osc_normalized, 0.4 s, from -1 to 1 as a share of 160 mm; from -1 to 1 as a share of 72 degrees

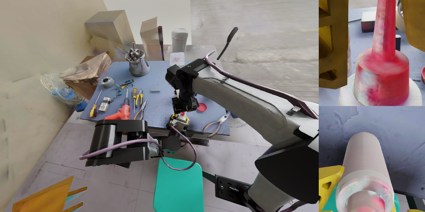R 276 -20 132, 0 0 -100, 37 -93 0, 42. L 265 -15 84, 98 -18 -7, -18 -98 0, 41. Camera 60 -2 568, 45 21 -87, 23 -97 -12

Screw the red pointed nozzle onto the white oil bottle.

[-0.004, 0.005, -0.022, -0.003, -0.002, -0.002, 0.66, 0.000, 0.000, 0.000, 0.000, 0.000, 0.000, 0.43]
